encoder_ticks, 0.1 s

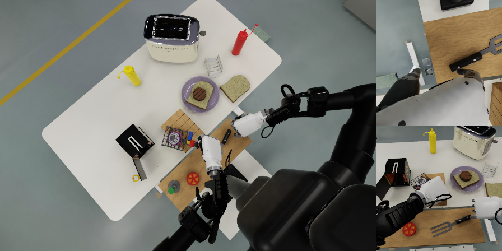R joints 46 -65 20 116 -144 1 26, 273 -176 69, 0 0 -100, 20 98 0, 63, tips -21 103 188, -19 181 201, -34 117 152, -55 123 145, -76 129 139. L joints -66 34 -10 -127 121 -35 33, 337 12 151, 25 2 -97, 49 -87 11, 24, tips 20 133 171, 22 193 183, 30 145 130, 52 150 125, 74 154 119. Camera 347 99 953, 13 -12 -98, -71 -71 0
2570,1313,2275,3371,410,2058,2348,63,-21,103,188,-19,181,201,-34,117,152,-55,123,145,-76,129,139,1294,2429,1939,603,3428,1653,2426,24,20,133,171,22,193,183,30,145,130,52,150,125,74,154,119

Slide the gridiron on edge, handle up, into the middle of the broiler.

2570,1313,2275,3371,410,2058,2348,70,-21,103,188,-19,181,202,-34,117,152,-55,123,145,-76,129,139,1373,2555,1791,590,3317,1721,2358,0,20,133,171,22,193,183,30,145,130,52,150,125,74,154,119
